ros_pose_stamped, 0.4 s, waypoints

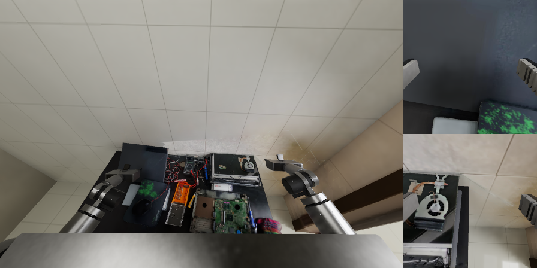R 538 -446 234, 74 -5 -67, -5 -100 2, 78. L 509 425 166, 74 1 -67, 1 -100 0, 78. Base. Camera 80 1 903, 72 0 -70, 0 -100 1
right_pose: {position: {x: 0.5376, y: -0.4463, z: 0.2343}, orientation: {x: 0.913, y: -0.016, z: 0.408, w: 0.020}}
right_gripper: {position: 0.0776}
left_pose: {position: {x: 0.5092, y: 0.4253, z: 0.1660}, orientation: {x: -0.913, y: -0.004, z: -0.408, w: 0.004}}
left_gripper: {position: 0.0775}
base: {forward: 0.0000, left: 0.0000, turn_left: 0.000}

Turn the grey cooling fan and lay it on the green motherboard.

right_pose: {position: {x: 0.5374, y: -0.4471, z: 0.1980}, orientation: {x: 0.913, y: -0.016, z: 0.408, w: 0.020}}
left_pose: {position: {x: 0.5081, y: 0.4259, z: 0.1607}, orientation: {x: -0.914, y: -0.005, z: -0.406, w: 0.005}}
